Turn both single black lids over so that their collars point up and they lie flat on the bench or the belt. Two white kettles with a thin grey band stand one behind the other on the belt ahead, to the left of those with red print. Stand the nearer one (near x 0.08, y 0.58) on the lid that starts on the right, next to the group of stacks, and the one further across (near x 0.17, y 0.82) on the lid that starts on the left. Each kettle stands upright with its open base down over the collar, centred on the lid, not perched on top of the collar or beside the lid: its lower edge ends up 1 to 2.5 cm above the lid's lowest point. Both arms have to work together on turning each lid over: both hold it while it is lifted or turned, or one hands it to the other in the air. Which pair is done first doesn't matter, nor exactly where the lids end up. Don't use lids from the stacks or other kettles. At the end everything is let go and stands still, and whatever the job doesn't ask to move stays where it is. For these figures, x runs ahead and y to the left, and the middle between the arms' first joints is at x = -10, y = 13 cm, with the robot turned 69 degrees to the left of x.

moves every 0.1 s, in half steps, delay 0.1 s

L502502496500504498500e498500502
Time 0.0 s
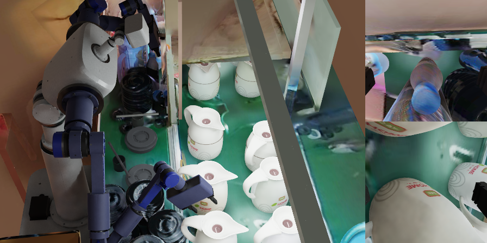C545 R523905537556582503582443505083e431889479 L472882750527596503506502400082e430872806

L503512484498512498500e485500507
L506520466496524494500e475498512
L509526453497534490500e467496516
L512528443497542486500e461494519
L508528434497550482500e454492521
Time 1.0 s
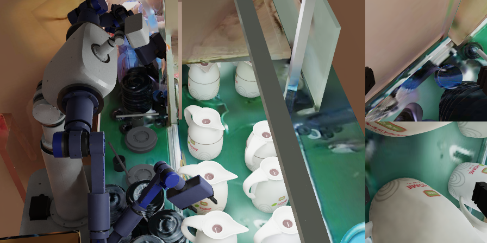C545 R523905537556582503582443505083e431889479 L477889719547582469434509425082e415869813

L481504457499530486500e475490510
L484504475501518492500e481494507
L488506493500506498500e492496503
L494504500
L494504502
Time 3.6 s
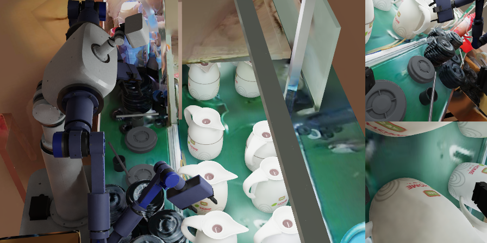C545 R523905537556582503582443505083e431889479 L448876663542533416437444446082e378888794

L500506498502502498500e502500500
L498522496511504493500e502504496
L494544496521506485500e501508488
L490562493532508476500e501512484
L487574491540512471500e503518478
L482582493546516467500e504520472
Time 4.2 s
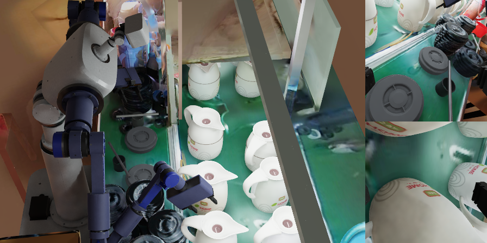C545 R523905537556582503582443505083e431889479 L446890662543546422425470441082e379891791

L480586495551520463500e502522470
L478582497555524460500e504522466
L476576498557526458500e505524462
L476564502559528456500e503524462
L476552504559530456500e503522460
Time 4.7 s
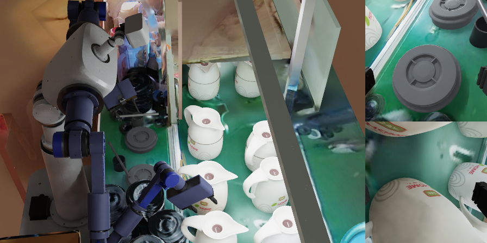C545 R523905537556582503582443505083e431889479 L440911662549565442413532462082e380897781

L478538504555528456500e503520462
L478524504551526459500e503518462
L478512504549524461500e503518462
L480502505544522465500e502516464
L484494505536518470500e502512470
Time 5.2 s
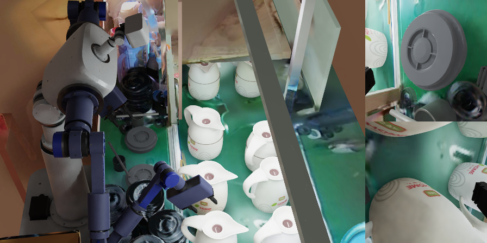C545 R523905537556582503582443505083e431889479 L434917663563567461431571510082e381902772

L486490503528512476500e502510476
L490490503521508483500e501508480
L494494502513506491500e501504490
Le500500498
hold
